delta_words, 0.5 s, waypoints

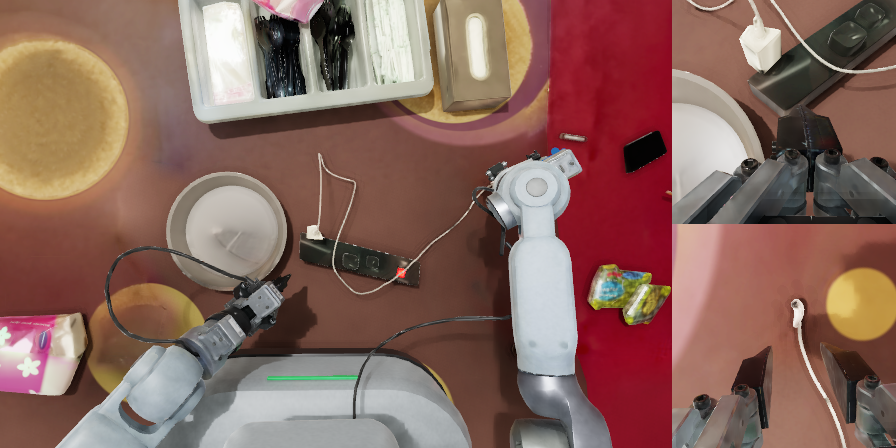R 390 849 103, 25 95 16, 52 1 -85, 33. L -56 783 -89, 50 77 40, 63 0 -78, 0. Camera 926, 5 100 2, 100 -5 0

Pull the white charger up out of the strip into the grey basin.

R right 8 down 2 away 2 tipnear 1 cw 1 close 1 L near 1 tipaway 0
